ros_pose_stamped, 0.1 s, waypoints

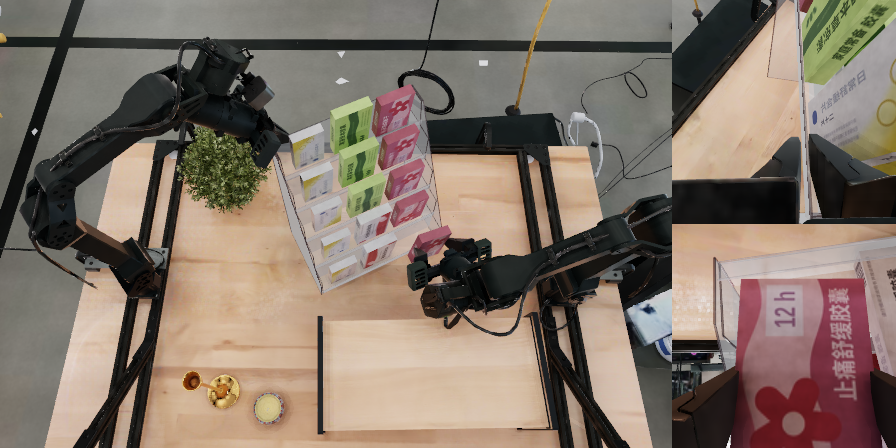R 67 -167 114, 72 36 -59, -38 92 10, 62. L 195 126 323, 15 -71 -69, -86 -44 27, 3. Camera -291 17 1058, 39 2 -92, 2 -100 -1
right_pose: {position: {x: 0.0671, y: -0.1673, z: 0.1143}, orientation: {x: -0.150, y: 0.880, z: 0.132, w: 0.431}}
right_gripper: {position: 0.0622}
left_pose: {position: {x: 0.1955, y: 0.1263, z: 0.3229}, orientation: {x: 0.810, y: -0.434, z: 0.252, w: 0.303}}
left_gripper: {position: 0.0030}

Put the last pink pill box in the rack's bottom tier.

right_pose: {position: {x: 0.0655, y: -0.1615, z: 0.1048}, orientation: {x: -0.205, y: 0.853, z: 0.107, w: 0.468}}
right_gripper: {position: 0.0557}
left_pose: {position: {x: 0.1952, y: 0.1265, z: 0.3230}, orientation: {x: 0.810, y: -0.432, z: 0.257, w: 0.302}}
left_gripper: {position: 0.0000}
